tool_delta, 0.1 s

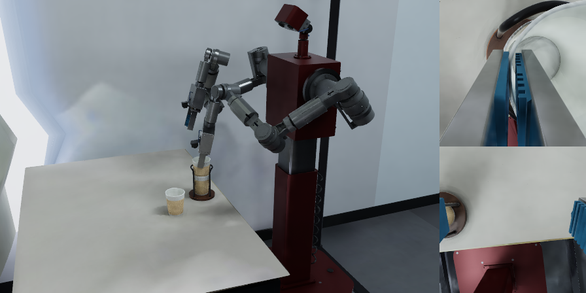R -127 615 1950, -26 95 -16, -20 11 97, 74. L -72 708 1750, -21 97 12, 2 -11 99, 4. Camera 857, 0 34 94, 100 0 0

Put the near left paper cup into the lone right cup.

R499499501500500500501 L497498514500500500498
